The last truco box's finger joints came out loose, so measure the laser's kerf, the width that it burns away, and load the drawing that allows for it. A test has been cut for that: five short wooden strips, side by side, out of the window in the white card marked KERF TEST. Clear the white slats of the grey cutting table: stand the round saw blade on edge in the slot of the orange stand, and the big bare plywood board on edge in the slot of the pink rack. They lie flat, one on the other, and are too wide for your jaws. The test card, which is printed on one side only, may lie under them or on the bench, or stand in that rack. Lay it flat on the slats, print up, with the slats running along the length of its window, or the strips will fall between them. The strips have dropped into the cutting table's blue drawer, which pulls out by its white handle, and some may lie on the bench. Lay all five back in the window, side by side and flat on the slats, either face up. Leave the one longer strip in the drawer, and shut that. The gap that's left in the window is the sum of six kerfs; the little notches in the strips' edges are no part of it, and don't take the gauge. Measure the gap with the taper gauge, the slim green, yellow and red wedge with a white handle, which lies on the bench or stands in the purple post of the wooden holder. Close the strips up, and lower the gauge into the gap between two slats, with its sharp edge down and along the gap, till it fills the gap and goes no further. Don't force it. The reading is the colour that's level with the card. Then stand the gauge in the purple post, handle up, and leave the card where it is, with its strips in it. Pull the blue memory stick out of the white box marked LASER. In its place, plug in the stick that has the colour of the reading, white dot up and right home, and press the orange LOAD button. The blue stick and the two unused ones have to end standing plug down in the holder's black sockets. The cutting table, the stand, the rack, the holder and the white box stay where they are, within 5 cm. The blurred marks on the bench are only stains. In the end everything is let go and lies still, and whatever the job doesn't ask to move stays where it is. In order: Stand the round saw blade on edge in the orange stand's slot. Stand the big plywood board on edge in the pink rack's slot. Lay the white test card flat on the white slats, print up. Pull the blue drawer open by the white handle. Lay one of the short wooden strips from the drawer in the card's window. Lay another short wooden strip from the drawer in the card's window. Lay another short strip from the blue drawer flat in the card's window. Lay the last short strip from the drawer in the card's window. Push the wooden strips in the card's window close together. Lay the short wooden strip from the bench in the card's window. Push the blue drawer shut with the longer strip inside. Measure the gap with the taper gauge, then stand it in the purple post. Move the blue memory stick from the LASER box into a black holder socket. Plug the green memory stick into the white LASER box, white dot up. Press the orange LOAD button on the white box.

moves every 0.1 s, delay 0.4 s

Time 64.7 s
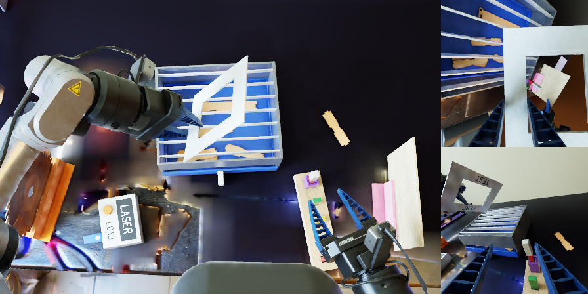C575 R549742293455518588588527539062e619679210 L489737322568573500569436533031e410689266

R483491517503497506500 L503494497496499493490e495497498
R483491517503497506500e492514508 L501495498496499494490
R478489521503495510500 L504491496495498491490
R475484527504495511500 L505490495494498489490
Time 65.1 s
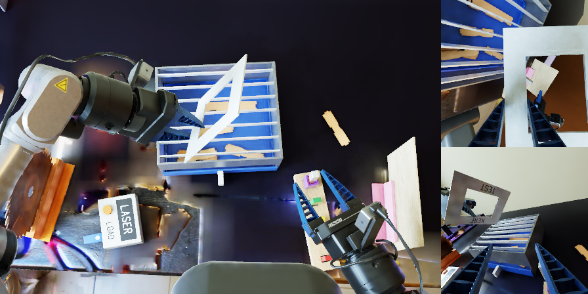C575 R541738301449509585582536545063e617685215 L491735320577564497560430539031e409689265

R483490517503497506500 L503494496497499493490
R482491516502497507500 L503494497497499492490
R478490520502495510500 L505491496496498489490
R473484526504495511500 L505491495495498488490e499504495
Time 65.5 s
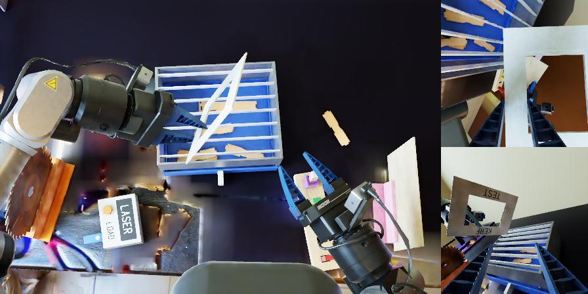C575 R533734308443499582574544551063e614690220 L492732318584555495551427545031e409690264

R483490517502497507500 L503494497497499493490e497499498
R482490516502496507500 L501496497497498494490
R478490520502495509500 L504490497496498490490
R476486523503495510500 L504491496495498489490
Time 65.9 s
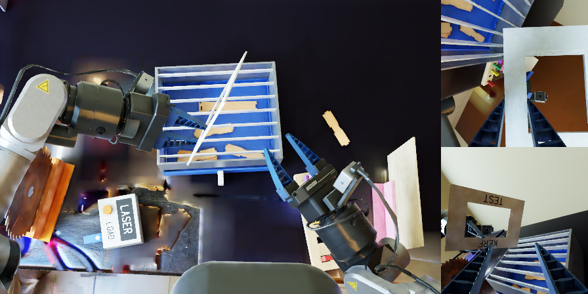C575 R526730316440490579565551556063e609695228 L494729317590542494539423551031e410693262

R482490516502497507500 L503493497497499493490
R491495507501499503500 L504491495496498489490
R496498502 L507486493494497484490
L507488492493497483490e506512491
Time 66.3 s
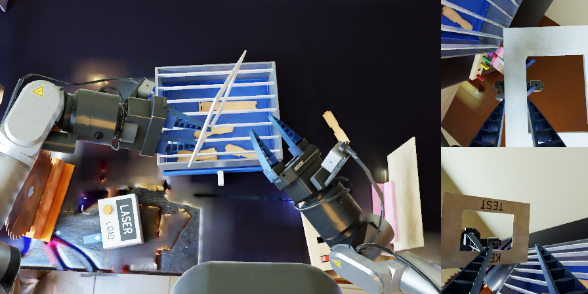C575 R518727323437480575555557561063e604699236 L495726315595531494529422556031e410695260

L505489494495498486490e505508494
L504493496495498490490
L502495497497499494490
L501495498498499494490
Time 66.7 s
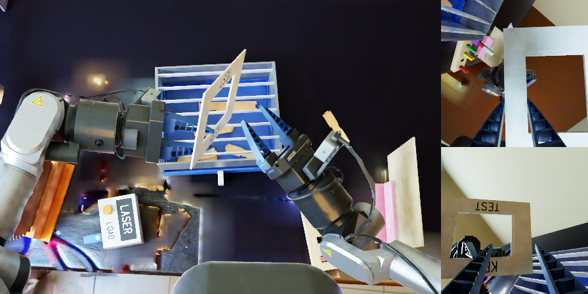C575 R515725326437477574552559562063e600701240 L498722313599513495513423562031e412700257

L502494498498499493490
L503494497498499493490
L502493497498499493490
L502493497498499493490e500501498
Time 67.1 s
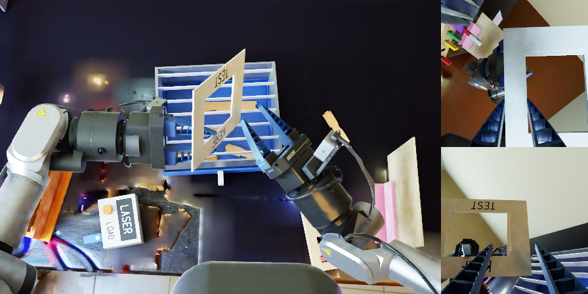C575 R515725326437476574551559563063e600701240 L499720311600500497502426567031e413703254

L501495498498499495490e499500500
hold
hold
hold
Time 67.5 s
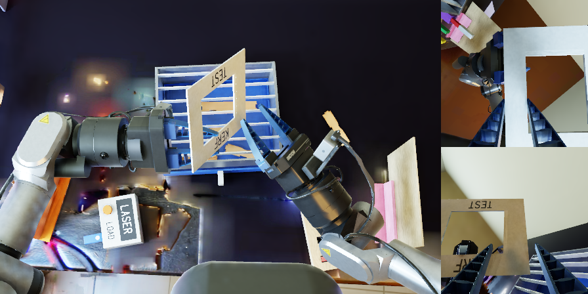C575 R515725326437476574551559563063e600701240 L500717310600490499494428569031e415705253

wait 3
R496498504
R493497508
R493495510
R497496507
R497497506
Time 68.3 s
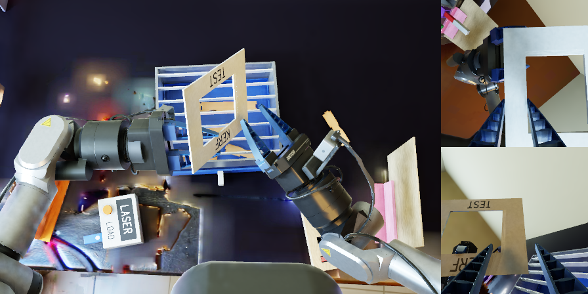C575 R515725327437476574551559563063e600701240 L501717309599488500492430571031e415705252

R497498506
R497497506
R497498506
R497498506
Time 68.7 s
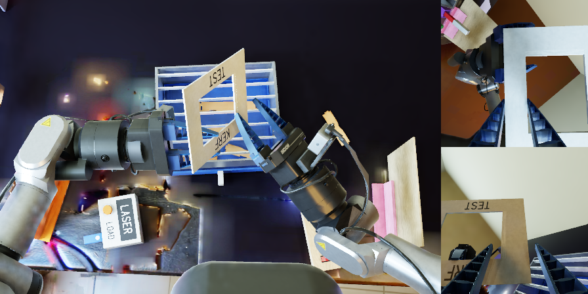C575 R512724329437476574551559563063e598702242 L500717310599488500491430571031e415705252

R496497506
R498498504
R500499502500500500460
R501499502500500500460
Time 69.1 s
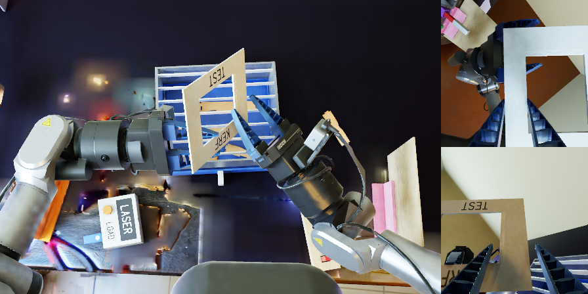C575 R510723331437476574551559563063e597702243 L500717310599488500491430570031e415705252

R501499501500500500460
R501499501500500500460
R501500501500500500460
R501500501500500500460
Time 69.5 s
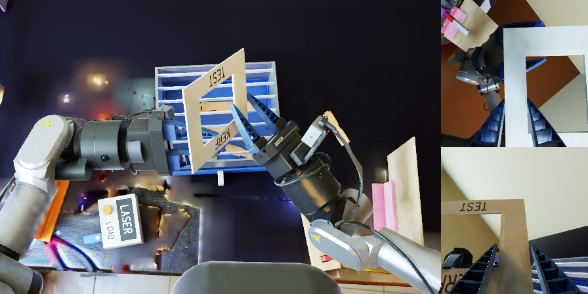C575 R510723332437476574551559563047e596702244 L500717310599488500491430570031e415705252

hold
hold
hold
hold
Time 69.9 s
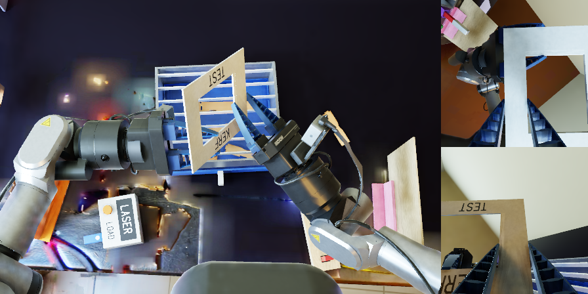C575 R509723332436476574551559563043e596702244 L500717310599488500491430571031e415705252

L501500500500500500515
L501500500500500500515
L500500500500500500513
hold
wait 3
